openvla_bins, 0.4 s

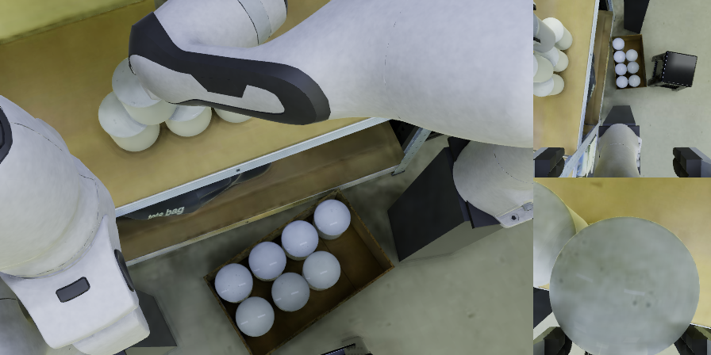R -79 -153 794, 8 40 91, 82 -55 17, 77. L -158 65 507, -2 28 96, 47 85 -24, 78. Camera 1409, 0 -30 -95

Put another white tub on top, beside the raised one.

125 128 135 128 128 128 195 128 128 128 128 128 128 255
